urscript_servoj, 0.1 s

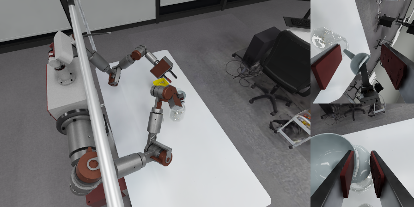R joints 149 -99 -128 -82 5 97 53, 596 -36 250, 69 7 -72, -11 -97 -20, 20. L joints -116 -90 120 -115 -26 82 -101, 601 139 291, 52 -62 -58, 59 -23 78, 50. Camera 171 -626 1180, 21 55 -81, 93 -36 0
servoj([2.6030, -1.7321, -2.2351, -1.4303, 0.0915, 1.6950, 0.9217]) # right
rq_move(195) # right
servoj([-2.0250, -1.5730, 2.1018, -1.9985, -0.4464, 1.4263, -1.7670]) # left
rq_move(105) # left

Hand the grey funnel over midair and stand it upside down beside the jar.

servoj([2.4999, -1.7214, -2.1290, -1.4912, 0.1031, 1.5932, 1.0807]) # right
rq_move(240) # right
servoj([-2.0342, -1.6300, 2.0785, -1.9826, -0.4653, 1.4141, -1.8199]) # left
rq_move(107) # left
